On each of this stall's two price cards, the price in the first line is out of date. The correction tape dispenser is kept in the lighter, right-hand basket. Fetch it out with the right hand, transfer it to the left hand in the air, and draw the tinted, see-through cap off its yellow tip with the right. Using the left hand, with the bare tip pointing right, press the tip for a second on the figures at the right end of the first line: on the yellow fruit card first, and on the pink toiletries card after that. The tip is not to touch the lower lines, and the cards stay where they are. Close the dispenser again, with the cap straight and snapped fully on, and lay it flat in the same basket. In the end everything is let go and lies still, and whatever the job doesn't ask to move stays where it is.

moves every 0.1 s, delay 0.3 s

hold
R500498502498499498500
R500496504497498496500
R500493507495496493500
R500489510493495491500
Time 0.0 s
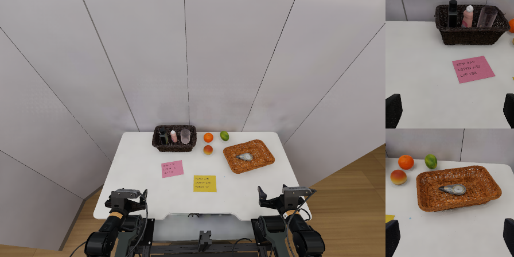C550 R584673310497546589600495506100 L433677308509553584600494494100

R500487513491493488500
R501486517490492487500
R501486521488491485500
R501487526487489484500
R502488531486487483500
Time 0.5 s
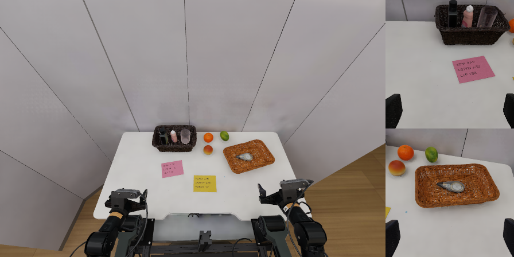C550 R584669314497555583598484514100 L433677308509553584600494494100

R501491536485486483500
R501494540484484483500
R503499545483483482500
R504504549482482482500
R502510552482480484500
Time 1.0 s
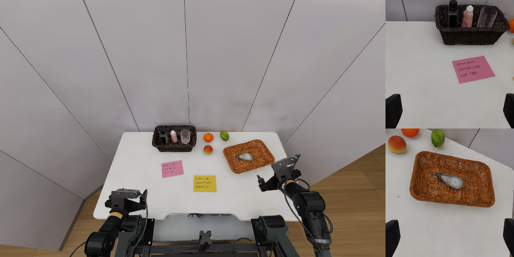C550 R584664329498573568586467538100 L433677308509553584600494494100

R502516554482479485500
R503523555482478486500
R503530555482478488500
R503537553482478489500
R503542550482478491500
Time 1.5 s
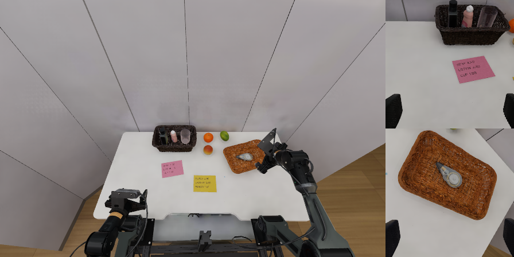C550 R584669350499587549566464566100 L433677308509553584600494494100

R504546546483479492500
R505550542483479494500
R504553537484480495500
R504553532485480496500
R504552526486482497500
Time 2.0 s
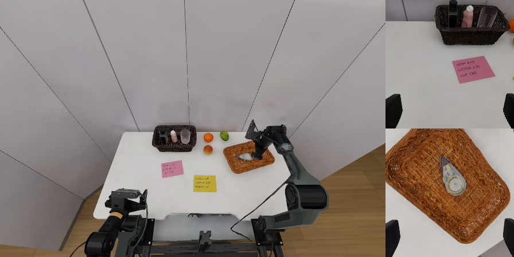C550 R584687371500597525537477590100 L433677308509553584600494494100

R504549522487483498500
R504546517488485499500
R504541513490487500500
R504534508492490500500
R503525505493493500500
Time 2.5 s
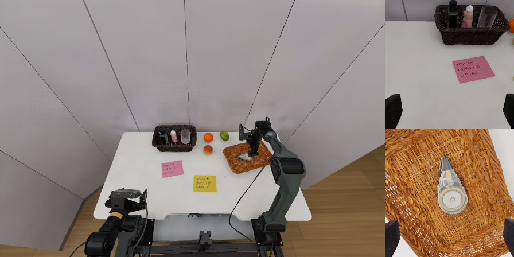C550 R584709384500600506512494599100 L433677308509553584600494494100

R502516503495495501500
R502507501497498501500
R503503499
R503501499
R502501499
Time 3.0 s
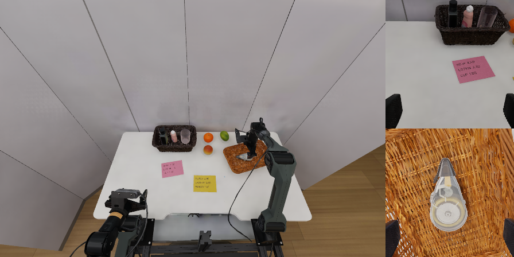C550 R584719386500600499502501600100 L433677308509553584600494494100

R502501499
R502501499
R502501499
hold
hold
hold
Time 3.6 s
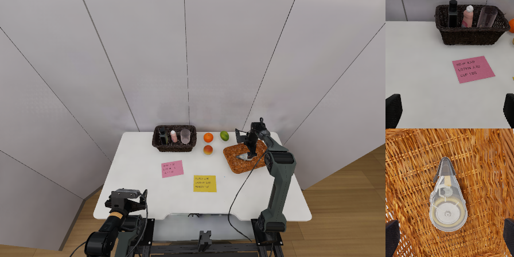C550 R585720386499600498502502600100 L433677308509553584600494494100

hold
R504512499500499500472
R508523498500499500472
R508522498500499500484
R507524499
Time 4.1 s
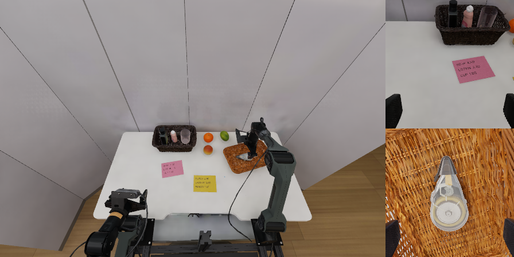C550 R586721386499600496502504600080 L433677308509553584600494494100

R506522501
R505522501
R505521500
R504518500502499500500
R503512500
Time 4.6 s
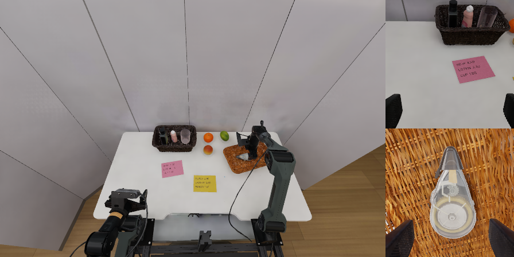C550 R588729385499600495501505600072 L433677308509553584600494494100

R501510501
R500509501
R499511500
R500512500
R500511500
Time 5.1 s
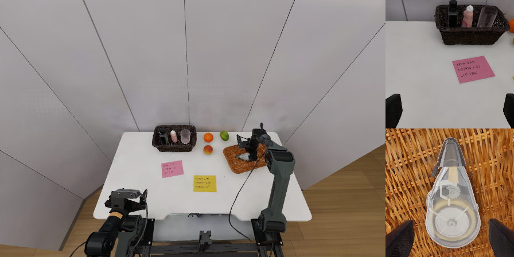C550 R589733385499600496501504600072 L433677308509553584600494494100

R500509500
R500506500
R500505500
R500504500
R500504500
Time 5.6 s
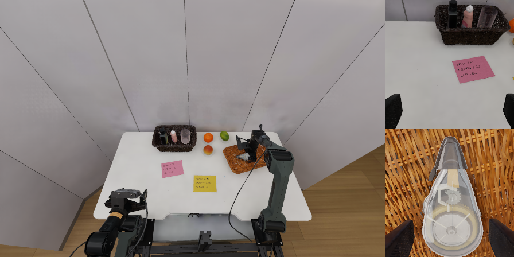C550 R589736385499600496501504600071 L433677308509553584600494494100

R500503500
R500503500
R500502500500500499460
R500502500500500499460
R500501500500500500460
R500500500500500500460
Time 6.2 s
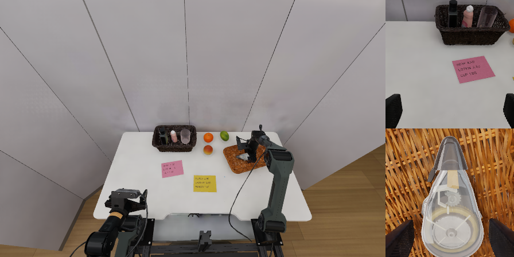C550 R589737385499600497501503600056 L433677308509553584600494494100

R500501500500500500460
R500501500500500500460
hold
hold
hold
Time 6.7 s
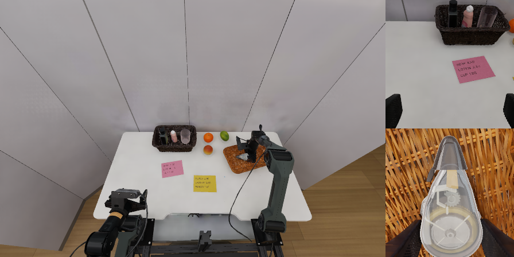C550 R589737385499600497501503600055 L433677308509553584600494494100

hold
R498485499499502500490 L511495505496506498460
R497470498499504501490 L522490510492512497460
R497469499499504501490 L522488510493512497460
R493459498499509502490 L528484513493515495475
R489453496498514504490 L532482516491516494488
R489461495498513504490 L526484513493513495500
R486464494499514505490 L529484515493513495500
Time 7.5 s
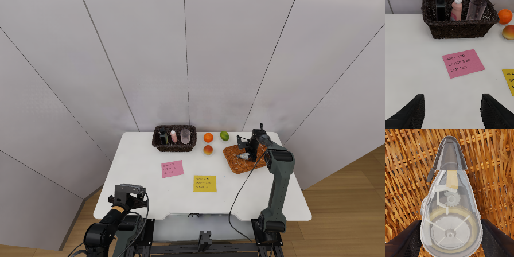C550 R589730384498600495507505600055 L440675311521562576598489481045

R484467493500517506490 L533484518492515494500
R485472494501514505490 L529486516493513494500
R484474493501515506490 L531487518493513493500
R483477491500516507490 L534488520492513493500
R485480490500514506490 L532489519493512494500
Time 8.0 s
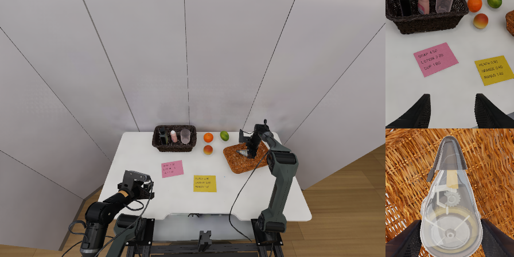C550 R585720382491600496528506596055 L451671317538569562592479466043

R485481490500515506490 L534490521493512493500
R484481491500515507490 L536492523492512492500
R484482493500515507490 L536492522492512492500
R485483494499515507490 L538495522492511492500
R485484493499514507490 L540497523492511492500
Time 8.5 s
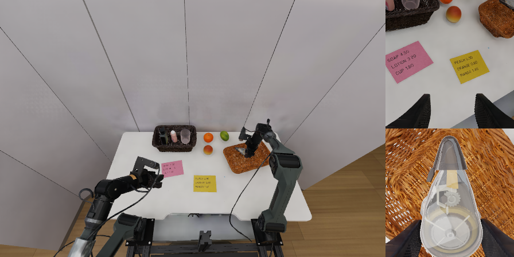C550 R581715379484599498547510588055 L463669325553572544583467455043

R485484493498514507490 L542500524491511492500
R489486495499510505490 L530498517494507494500
R489486495498510505490 L530501516494507494500
R488486493498511506490 L533504518493507494500
R486486492497513507490 L539506521492508493500
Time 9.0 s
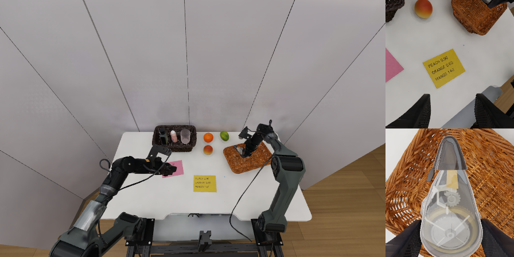C550 R577713377477597499561515578055 L476670333563573528574455450043

R489487493498510506490 L531504516494506494500
R489487494497510506490 L531506515495505494500
R488487493497511506490 L534509515494506494500
R487487492496513506490 L538513518493506494500
R489488493497510505490 L529509513495505495500
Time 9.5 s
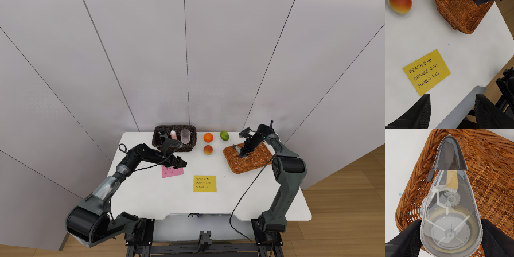C550 R573711375470596500571522567055 L488674340570571513566444450043

R489488493496510505490 L529511512495504495500
R489488493496511506490 L532514512494504495500
R487488492495512506490 L537519514492505494500
R489488493496509505490 L529514510494503495500
R489488493496509505490 L528515508495503495500
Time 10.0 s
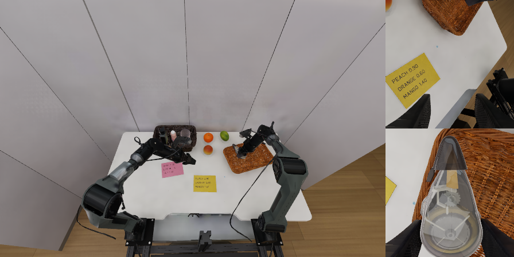C550 R570710372465594500580530552055 L500681345574568502560436452043

R487488492496510505490 L530518508495503495500
R486488490495512506490 L535523509494504495500
R488489493496509505490 L527517507495503496500
R488489494496510505490 L526518505495502497500
R487489494496511504490 L528521504495502496500
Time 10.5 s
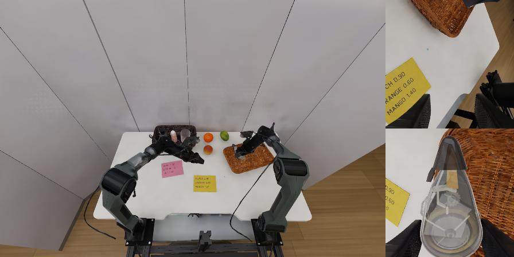C550 R567709370461592499585536538055 L510690349576564493555430456043

R486489493495512505490 L532527505494502496500
R488490495497509504490 L525520504495502497500
R487490495496512505490 L515509502498501497500
R484489493495516505490 L508499501
R480489492495521506490 L506496500
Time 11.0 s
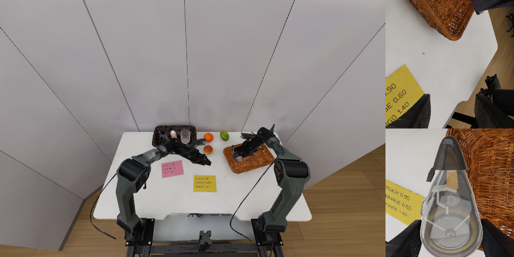C550 R563709367456590498588543520055 L520702351578562486553425461043

R479489492496522507490 L505496499
R479490493497523508490 L505497499
R479491493497523508490 L505497499
R479491493497523508490 L504497499
R480491494497523508490 L503498500
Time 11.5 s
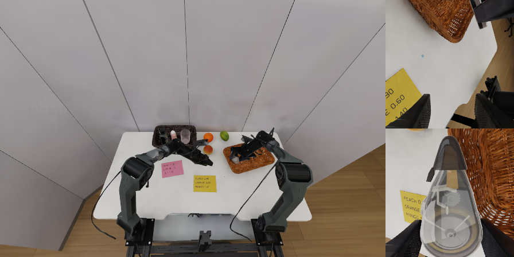C550 R557708362451587503587549494055 L520702351578561487552424461043

R480491494497523507490
R480491494497524507490
R480492494497524508490
R481493494497524508490
R481493494497524508490
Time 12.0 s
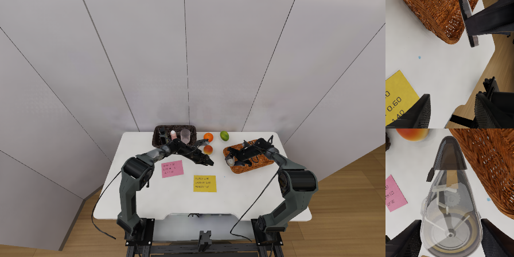C550 R549708357447584515574554460055 L521701351579560487551424460043

R481493494497524508490
R481493494497523508490
R481494494497523508490
R482494495497522507490
R484494496498520507490
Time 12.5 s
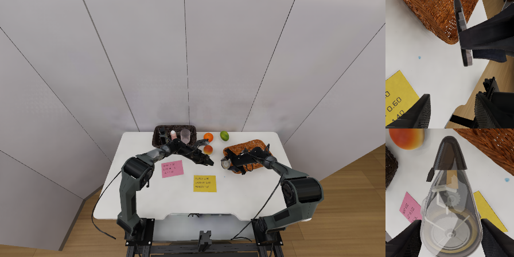C550 R542709354448581526554555437055 L521701351579560487551424460043

R487493497498517506490
R492493499500511505490
R492493500500509504490
R492493499500508504490
R490493498500510504490
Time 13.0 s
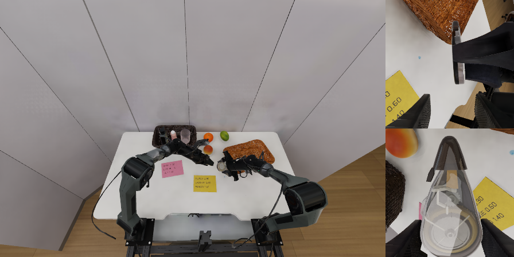C550 R537710351451580534533553422055 L521701351579560487551424460043

R490494497500510504490
R492493499500509504490
R495493500501505503490
R497492501502502502490
R498492501
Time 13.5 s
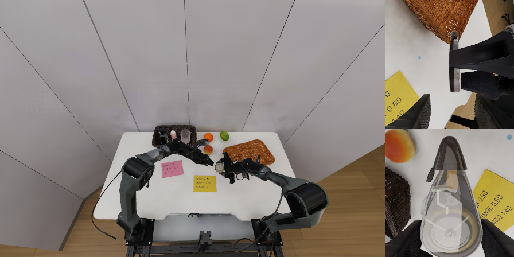C550 R534710349453579539520552417055 L521701351579560487551424460043

R497492501
R497492501
R498494501
R499496501
R499497501
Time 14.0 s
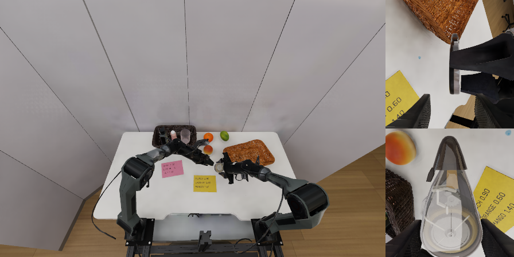C550 R533709349453578540518553417055 L521701351579560487551424460043

R499498501
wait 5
L511506497499501500500
L520511494
L524514493499501499500
L516510497
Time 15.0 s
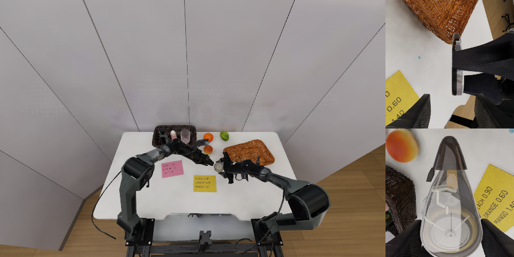C550 R533709350452578541517554418055 L522701351579560486551424460043

L513508501
L512507503
L513508502
L511507502501499499500
L508505502
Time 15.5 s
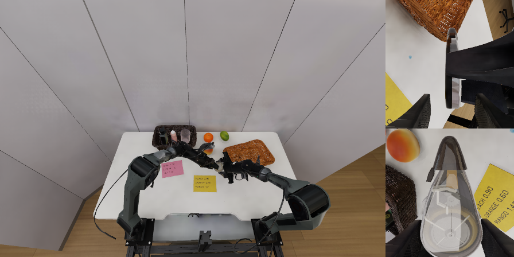C550 R533709350452578541517554418055 L529706348579559483549422461043

L507505503
L507505503
L508505503
L506504503
L504503503
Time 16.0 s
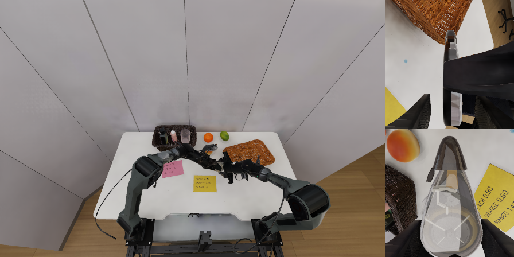C550 R533709350452578541517554418055 L533708347580558483548422461043

L503502503
L502502504
L501501504
L500501504
L500500504
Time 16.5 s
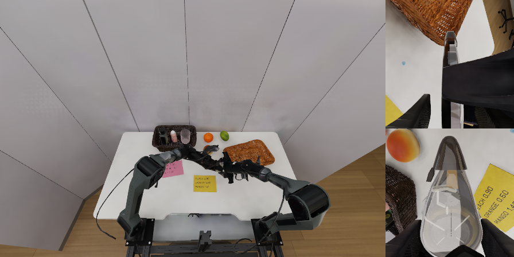C550 R533709350452578541517554418055 L535709347580558483548422461043

L500500504
L500500503
L500500502500499500460
L500500501500499500460
L500500501500500500472
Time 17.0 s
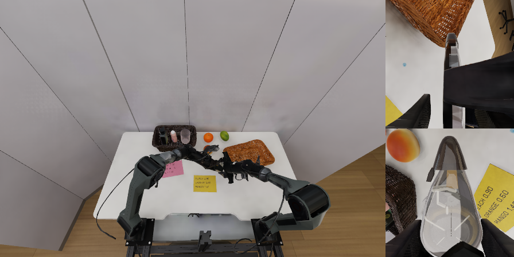C550 R533709350452578541517554418055 L535710348580558484549422460043

L499501501500500500486
L499500501500500500486
L499500501500500500486
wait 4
R500500500500500500521
R500500500500500500521
R500500500500500500518
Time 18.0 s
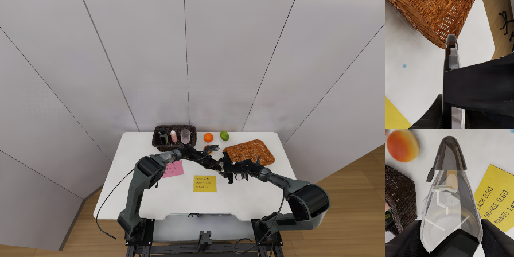C550 R533709350452578541517554418055 L535709348580558484549422460015

hold
hold
hold
hold
R500500499499502500500 L493501498507504502490
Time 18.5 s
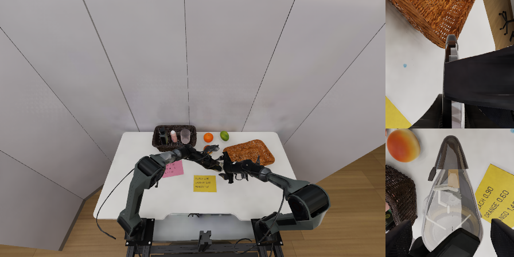C550 R533709350452578541517554418075 L535710348580558484549422461015

R501500498498504501500 L485502498513508504490
R501500497497505501500 L479503497518511506490
R501501497496505501500 L475503497520512507490
R499503496494505501500 L474504497521512507490
R498504495492504501500 L474505497521512507490
R495505494490503502500 L474505497521512507490
R494507493488502502500 L474505497520512507490
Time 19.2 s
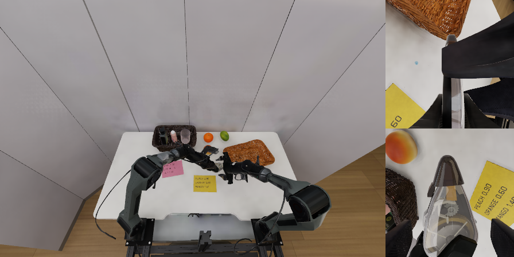C550 R533708349454579540512551415075 L529710347574566486545436438015

R492511493485501502500 L474504498520512507490
R492512493483500502500 L474504498521512508490
R491512494481498502470 L474504498521512508490
R491511494480497502470 L474504498521512507490
R495509496485498501483 L482504499514508505490
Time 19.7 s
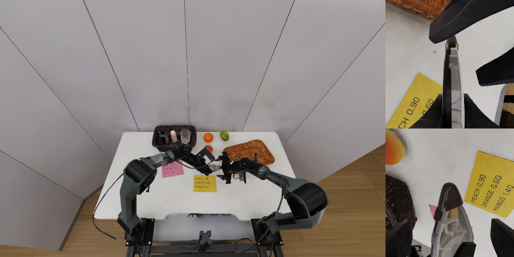C550 R529709347451582531508539408075 L520711345566575493536460416015

R496509496486498501500 L484503499513507504490
R496509497485498501500 L484503499512507504490
R496509497485498502500 L483503498512507505490
R498508497488499501500 L487503499509505504490
R499507497489498501500 L488502499508503503490
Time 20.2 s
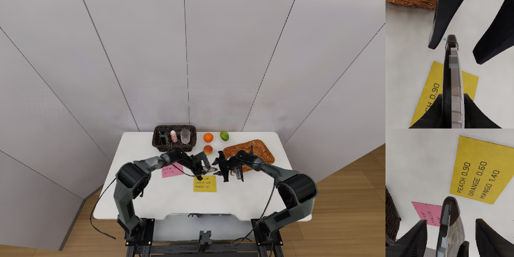C550 R526710347448584512512521403046 L513712344561579501525481405015

R498506497489498501500 L489502499508503503490
R497505498488498501500 L488502499508504503490
R497505497487498501500 L488503499509505503490
R498505497488498501500 L488503499508504503490
R500506497491499501500 L491502499505502503490
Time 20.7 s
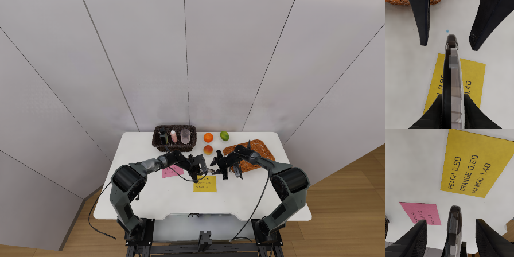C550 R524710347446584499516509402046 L509712344559581505518493402015

R502506497494500500500 L494501500503500502490
R502505497496500500500 L496501500
R502505498496501500500 L496502500
R502504498497501500500 L496502499
R501504498 L496502499
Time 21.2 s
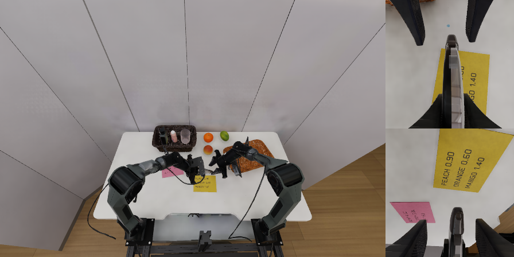C550 R523711347445583492518502402046 L507713344557582508513501401015

R500502499 L497501499
R500501499
hold
hold
hold
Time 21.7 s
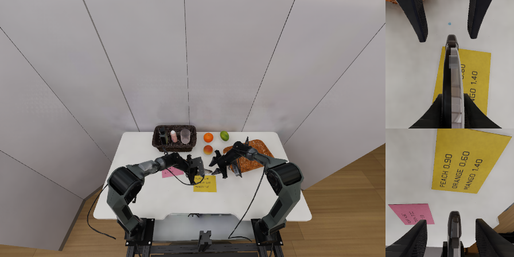C550 R523712346445583490517500402046 L506713344556582509514501401015

hold
R498504498499501500500
R496507498498502500500
R495509497498502501500
R495509498
R496507500500502500500
R495507501
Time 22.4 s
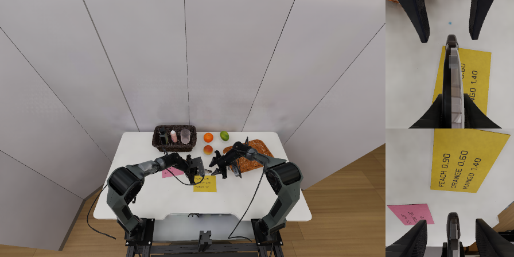C550 R523713346444582489515497401046 L506713344556582509515501401015

R495508501
R496507500
R497505500
R498503501
R499502501
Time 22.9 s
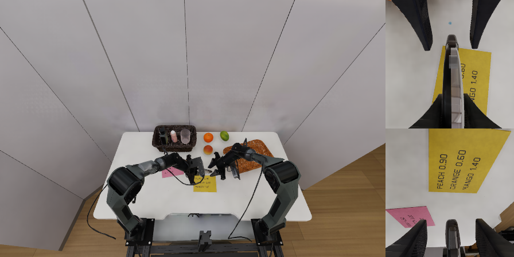C550 R521715345444582489514495401046 L506713344556582509515501401015

R499502501
R499502501
R499502501501499500460
R499501500501500500460
R500501500500500500469
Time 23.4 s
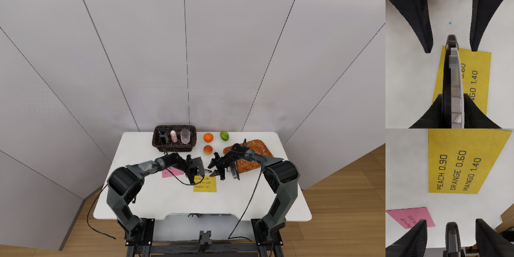C550 R521715346444582489514496401038 L506713344556582509515501401015

R500500500500500500488
R500499500500500500488
R500499500500500500488
hold
hold
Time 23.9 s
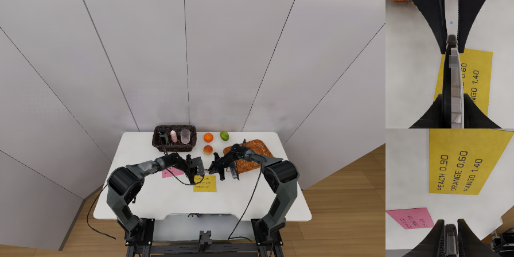C550 R521716345444582489514497401012 L505713344556582510515502401015

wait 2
R502500500
R504501501
R508503501
R511504501
R517507502
R522509502
R529510502 L498508503497501507490
R533510501 L496515505495502513490
R524508499 L494524506493503519490
R513505497 L493530504492503520490
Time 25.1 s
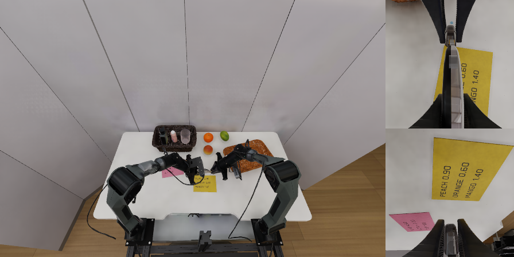C550 R527718347444582491513498401012 L505713345555583510515502401015

R505503495 L495525502493502515490
R502502494 L496522501495501510490
R502502494 L498518500497501507490
R501501496 L500517500498501505490
R501501498 L500515500498501504490
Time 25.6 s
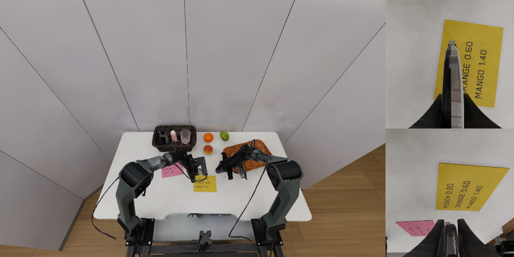C550 R533719348443582491513498401012 L503722347537593501512497401015

L501513500498501503490
L501511501499501503490
L501511501499501503490
L501511501499500503490
L501510500
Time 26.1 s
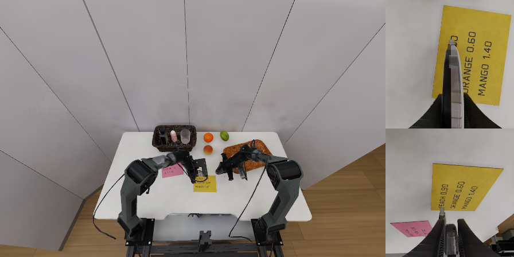C550 R533720347444582489514497401012 L502727347531595499511495401015

L501507500
L501504500
L501503500
L501503500
L501503500
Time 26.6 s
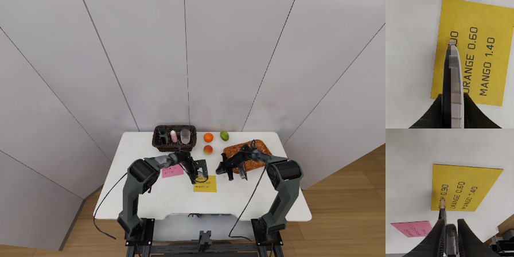C550 R533720347444582489514497401012 L502729347530596498511494401015

L501502500
hold
hold
hold
hold
L500504499
